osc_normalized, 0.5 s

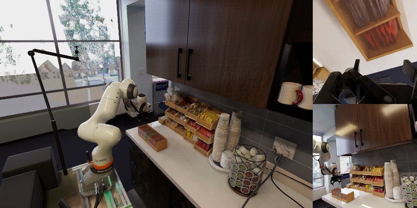R 532 534 146, 19 27 -94, -91 41 -7, 80. Camera -129 -869 929, 46 81 -36, 87 -50 0

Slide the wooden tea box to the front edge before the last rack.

[-0.016, 0.192, -0.069, -0.004, -0.034, 0.268, -0.81]
